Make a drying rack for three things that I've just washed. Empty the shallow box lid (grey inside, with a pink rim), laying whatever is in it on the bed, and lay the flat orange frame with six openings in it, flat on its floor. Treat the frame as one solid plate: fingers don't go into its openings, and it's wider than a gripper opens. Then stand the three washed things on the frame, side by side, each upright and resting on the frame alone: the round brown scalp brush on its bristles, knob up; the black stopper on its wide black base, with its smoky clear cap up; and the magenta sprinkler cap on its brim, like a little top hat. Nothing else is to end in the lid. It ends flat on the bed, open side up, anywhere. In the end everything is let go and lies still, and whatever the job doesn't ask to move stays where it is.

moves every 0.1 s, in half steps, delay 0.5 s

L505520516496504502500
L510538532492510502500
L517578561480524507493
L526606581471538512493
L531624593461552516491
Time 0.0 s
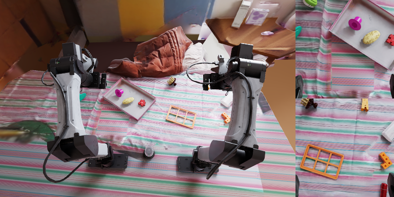C556 R575638356500588548600503494098 L437639362501589545600501497099

L529626593457560518494
L525614599463562520495
L525598603471564520500
L525592599481554515500
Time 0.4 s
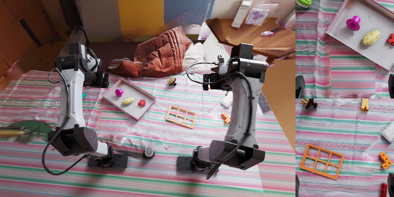C556 R575638356500588548600503494098 L439647369503592539600500490094

L523594595487544513500
L513572565494528508500
L506552544502516506500
L501516526508508504500
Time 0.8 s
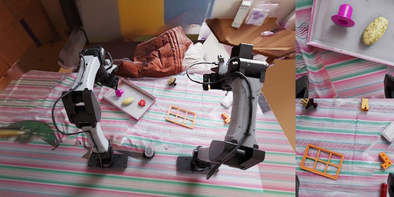C556 R575638356500588548600503494098 L445672384505599510593499462085

L501500514506506502500
hold
hold
hold
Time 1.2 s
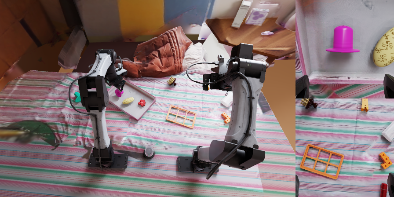C556 R575638356500588548600503494098 L448690395501600497583498445085

hold
hold
hold
hold
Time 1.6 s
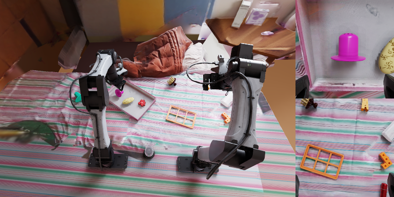C556 R575638356500588548600503494098 L448691397500600500582500443085

hold
hold
hold
L500522498500500500494
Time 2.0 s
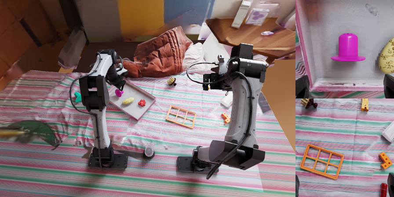C556 R575638356500588548600503494098 L448691397500600500582500442085

L502542492500502500494
L501566484496502500494
L501572482
L499554488
L499540488
L500520492
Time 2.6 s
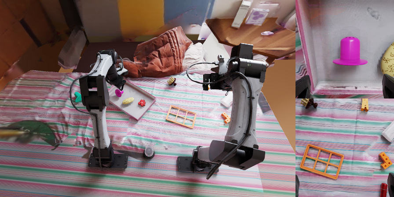C556 R575638356500588548600503494098 L448693399500600502581501442080

L500512492
L500510492
L500510492
L500508494
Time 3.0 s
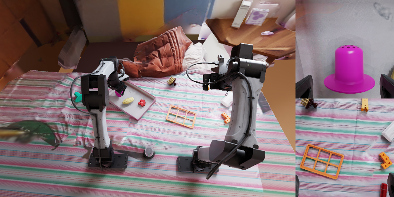C556 R575638356500588548600503494098 L449703397500600502581501441076

L500508494
L500508494
L500506494
L500504498
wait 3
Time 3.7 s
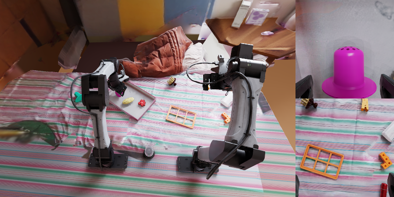C556 R575638356500588548600503494098 L449705397500600501581501441076

hold
hold
L500498500502502500464
L500498500502502500464
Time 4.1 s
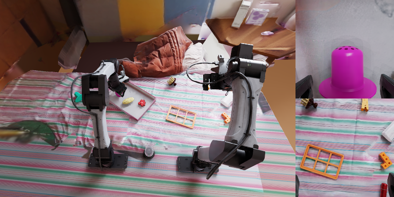C556 R575638356500588548600503494098 L449706396500600500581500441076

L500498500500502500483
L500498500500500500485
L500498500502500500485
L500498500502500500485
L500476500
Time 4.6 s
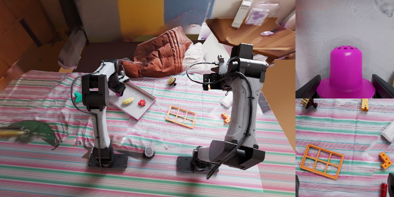C556 R575638356500588548600503494098 L449706396500600500581500441057

L500454498
L495414482
L491376474508500500490
L479378443516500499490
L468396420522500501490
L460444380514498501490
L453484368508498500490
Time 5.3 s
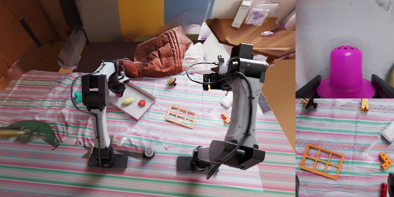C556 R575638356500588548600503494098 L448705393500600496580498440056

L458530380
L465558400
L477572437
L486574465
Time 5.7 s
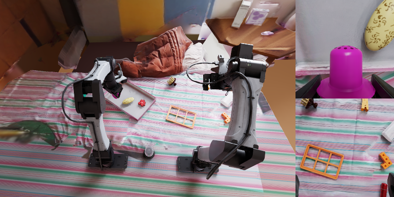C556 R575638356500588548600503494098 L447691381500600498580499439056

L491552488
L494536494
L494520496
L492512496
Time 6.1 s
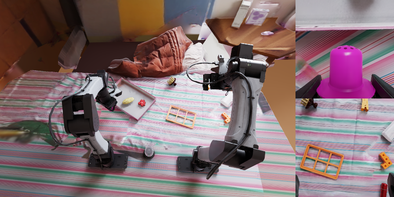C556 R575638356500588548600503494098 L441698361499600500580500440056

L492504496
L492504498
L494502498
L494502498
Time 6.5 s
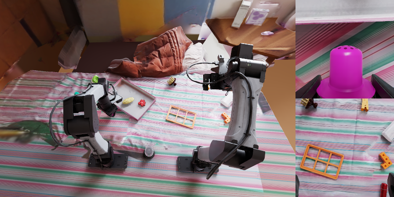C556 R575638356500588548600503494098 L440707359499600501579501439056

L496502498
L498502498
hold
hold
hold
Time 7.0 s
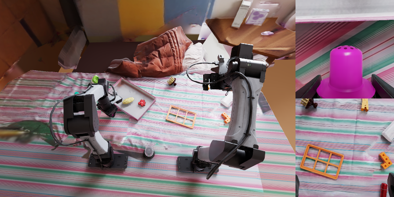C556 R575638356500588548600503494098 L440707359499600501579501439056

hold
L500500500500500500536
L500500500500500500536
L500500500500500500522
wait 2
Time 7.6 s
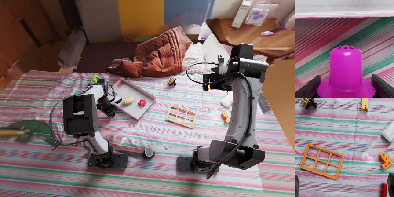C556 R575638356500588548600503494098 L439707359499600501580501440056

hold
R478514505498502500500 L500482500
R456526510498506502500 L500464500
R417552520494514502494 L500420500
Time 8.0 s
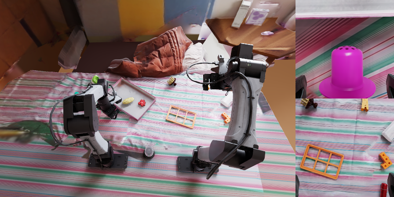C556 R575638356500588548600503494098 L439707359499600501580501440091

R393566522490526505494 L497376512510500501500
R381574524488536505491 L490374495518500503500
R387578528486548505493 L484398467522500503500
R390586534482556505490 L484436455514500503500
R388590536482558505493 L490464458510502501500
R384586538484558505491 L495486472
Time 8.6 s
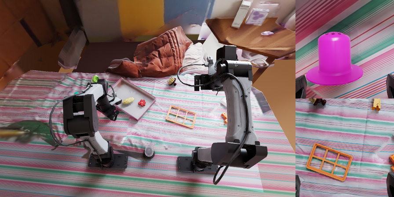C556 R566642359498589546600503498096 L440706354500600493580496440091

R380576540486558505494 L499492482
R372564547492556506494 L500490492
R370562545492554506500 L502490494
R370566541492548506500 L502488496
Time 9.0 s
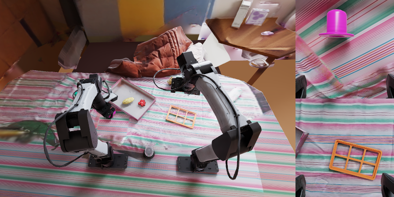C556 R540657363501594535599505485083 L437689349499600501581501441091

R368570541492544504500 L502488496
R372572537494536504500 L500490496
R376576534496530506500 L500494498
R419566524498522506500
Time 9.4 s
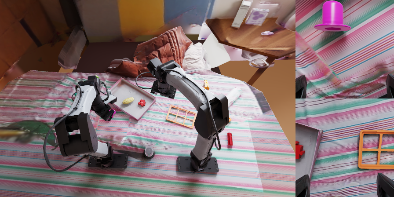C556 R517673369506597523593502464074 L437689347499600500581501441091

R459556516500516504500
R487528511500510502500
R495512510502508502500
R496510506
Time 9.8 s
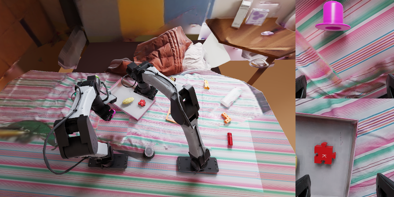C556 R495686375509598516585501448073 L437688347499600502580502440091

R496508506
R496508506
R496508506
R496506506
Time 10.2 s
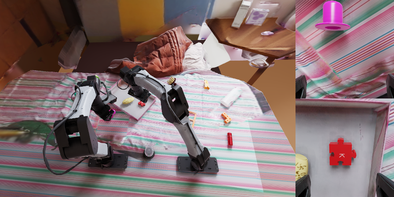C556 R488693377509599514582501443073 L437688347499600502580502440091

R498500506
R498496504
R498496504
hold
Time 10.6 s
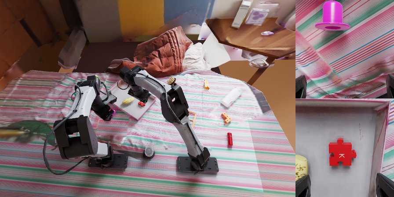C556 R488694377509599513581501441073 L437688346499600502580502440091

hold
hold
hold
R500524502500500498493
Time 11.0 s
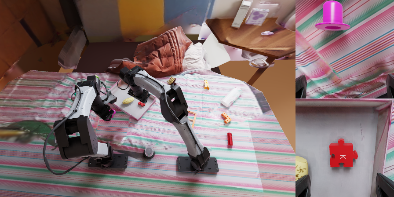C556 R487695377509599513581501441073 L437688346499600502580502440091

R498546504500502498493
R506572502498504496494
R518592497494506492500
R522582493492506492500
R521560489492504492500
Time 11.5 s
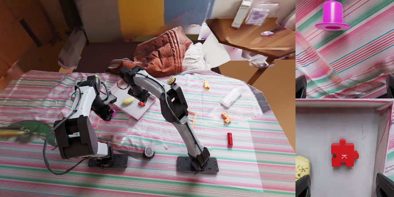C556 R487694378508599514581502441071 L437688346499600502580502440091

R520534491494502494500
R520528491496502494500
R520528491494502494500
R520528491494502494500
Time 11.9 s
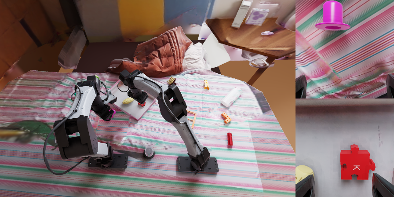C556 R485703380506598516580505440064 L437688346499600502580502440091

R520528491494502494500
R520528491494502494500
R520528491494502494500
R520528491494502494500
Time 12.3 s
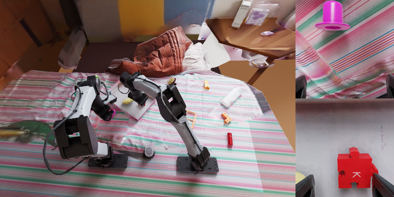C556 R485706380507598516580504440064 L437688346499600502580502440091

R517506487494502494500
R515484485494502494500
R515474483496502494500
R511464487
R508468494
R508470496
R506472498
R506472498
R506472498
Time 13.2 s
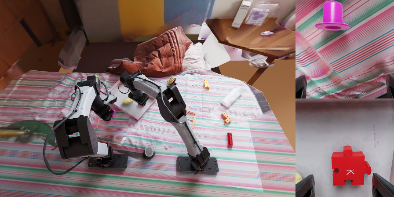C556 R486705379509599514579501439064 L437688346499600502580502440091

R506472498
R506472498
R504476498
R504484498
R506498498
R506508496
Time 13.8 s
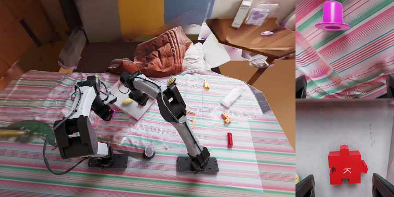C556 R487704378510599513579500439064 L437688346499600502580502440091

R506510496
R504508496
R502504498
hold
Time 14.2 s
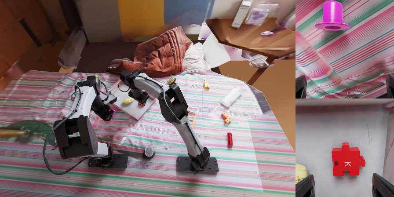C556 R487700378508599515579503439064 L437688346499600502580502440091

hold
hold
R504514500500500500506
R508528500500500500506
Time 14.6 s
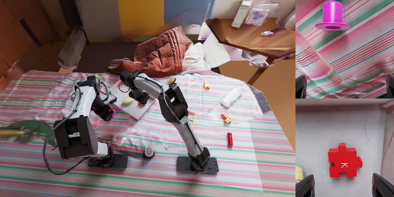C556 R487701378509599515579502439064 L437688346499600502580502440091

R508538502
R504536508
R503524512
R503520512
R503514510
R502512508
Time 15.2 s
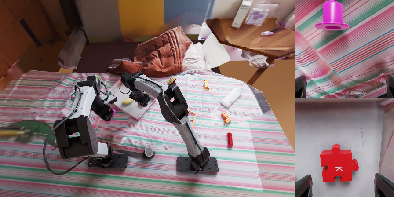C556 R489705376510599513579500439069 L437688346499600502580502440091

R502510506
R500508508
R500508508
R500508508
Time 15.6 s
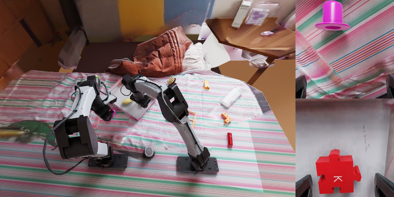C556 R489708377510599514579501438069 L437688346499600502580502440091

R500508506
R500508504
R500508500
R500508500
R500508500
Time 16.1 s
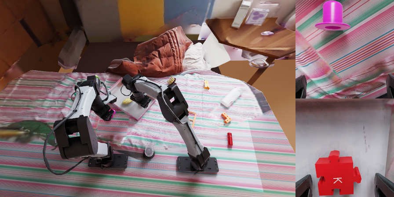C556 R489708377510599514579501438069 L437688346499600502580502440091

R500508498
R500508498
R500508500
R500508498
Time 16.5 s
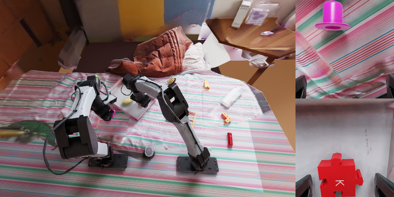C556 R489708378509599515579502438069 L437688346499600502580502440091

R500506498
hold
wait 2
R500500500498500500460
R500500500498500500460
